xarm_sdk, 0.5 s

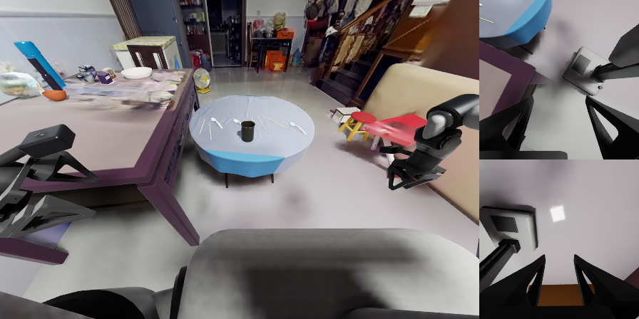R 331 -478 132, -17 -2 -99, 10 -99 0, 48. L 210 361 285, 27 -42 -87, -85 -53 0, 89. Base. Camera 63 62 531, 70 0 -71, 0 -100 0
right.set_servo_cartesian([331.2, -477.6, 132.0, 179.9, 9.7, 5.8])
right.set_gripper_position(454)
left.set_servo_cartesian([210.4, 360.5, 285.3, 180.0, -30.1, -57.8])
left.set_gripper_position(844)
base.move(0.0, 0.0, 0.0)

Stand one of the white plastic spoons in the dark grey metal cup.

right.set_servo_cartesian([331.2, -477.4, 131.9, 179.9, 9.6, 5.8])
right.set_gripper_position(470)
left.set_servo_cartesian([210.3, 360.6, 285.1, 180.0, -30.1, -57.7])
left.set_gripper_position(843)
base.move(24.5, -3.5, 1.4)
